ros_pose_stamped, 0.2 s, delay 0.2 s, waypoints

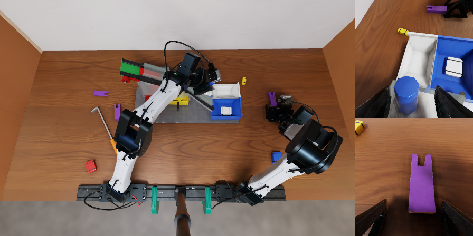R 412 -467 14, 81 4 -59, 3 -100 -2, 63. L 461 -132 155, 23 -74 -64, -97 -20 -12, 51. Camera 49 9 891, 32 1 -95, 0 -100 -1
right_pose: {position: {x: 0.4121, y: -0.4673, z: 0.0139}, orientation: {x: -0.890, y: -0.008, z: -0.455, w: 0.017}}
right_gripper: {position: 0.0625}
left_pose: {position: {x: 0.4615, y: -0.1317, z: 0.1549}, orientation: {x: 0.684, y: -0.592, z: 0.362, w: 0.226}}
left_gripper: {position: 0.0508}

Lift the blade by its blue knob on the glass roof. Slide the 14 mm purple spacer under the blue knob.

right_pose: {position: {x: 0.4212, y: -0.4770, z: 0.0181}, orientation: {x: -0.886, y: -0.008, z: -0.464, w: 0.000}}
right_gripper: {position: 0.0637}
left_pose: {position: {x: 0.4676, y: -0.1346, z: 0.1526}, orientation: {x: 0.694, y: -0.580, z: 0.367, w: 0.217}}
left_gripper: {position: 0.0496}
